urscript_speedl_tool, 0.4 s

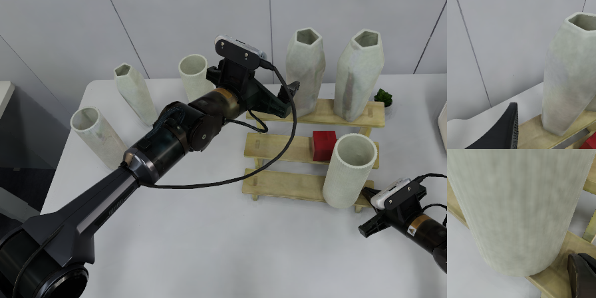R 215 796 323, -45 49 75, 85 -2 53, 0. L 10 513 446, 55 42 72, 80 0 -60, 97. Camera 862, -12 86 50, 99 14 0

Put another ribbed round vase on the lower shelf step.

speedl(in_tool([0.000, 0.000, 0.000, 0.00, 0.00, 0.00]), a=5) # right
rq_move(255) # right
speedl(in_tool([-0.054, -0.088, -0.052, 0.15, 0.00, -0.07]), a=5) # left
rq_move(5) # left
